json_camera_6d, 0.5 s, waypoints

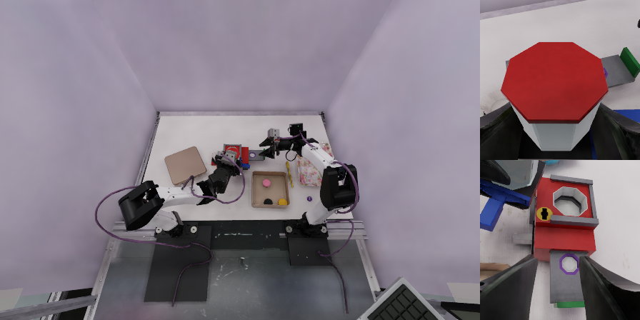R 104 -52 914, -96 5 29, 6 -93 36, 40. L -36 -6 893, 28 -77 57, 96 25 -13, 63. Camera 945, 1 -51 -86
{"right": {"position": [0.104, -0.052, 0.914], "rotation": [-0.290, -0.360, -0.887, 0.061, -0.932, 0.358], "gripper": 0.040}, "left": {"position": [-0.036, -0.006, 0.893], "rotation": [0.044, -0.582, -0.812, 0.959, 0.252, -0.129], "gripper": 0.063}}

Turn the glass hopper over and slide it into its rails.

{"right": {"position": [0.080, -0.049, 0.922], "rotation": [-0.236, -0.494, -0.837, 0.065, -0.867, 0.493], "gripper": 0.039}, "left": {"position": [-0.042, -0.017, 0.905], "rotation": [0.017, -0.535, -0.845, 0.973, 0.202, -0.108], "gripper": 0.043}}
